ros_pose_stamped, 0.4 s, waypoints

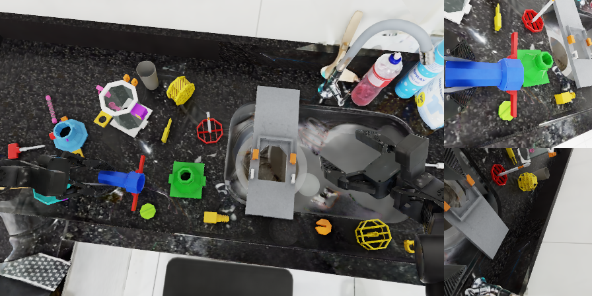R 430 -174 170, 61 59 -53, 67 -74 -5, 103. L 307 347 87, 20 -61 -77, -96 5 -29, 34. Camera 160 48 884, 31 4 -95, 12 -99 0
right_pose: {position: {x: 0.4296, y: -0.1745, z: 0.1704}, orientation: {x: -0.820, y: -0.305, z: -0.443, w: 0.194}}
right_gripper: {position: 0.1030}
left_pose: {position: {x: 0.3072, y: 0.3473, z: 0.0867}, orientation: {x: 0.614, y: -0.713, z: 0.313, w: 0.129}}
left_gripper: {position: 0.0339}

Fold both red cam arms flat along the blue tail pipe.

right_pose: {position: {x: 0.4149, y: -0.1290, z: 0.1489}, orientation: {x: -0.795, y: -0.358, z: -0.435, w: 0.226}}
left_pose: {position: {x: 0.3107, y: 0.3379, z: 0.0976}, orientation: {x: 0.558, y: -0.753, z: 0.332, w: 0.110}}
left_gripper: {position: 0.0193}
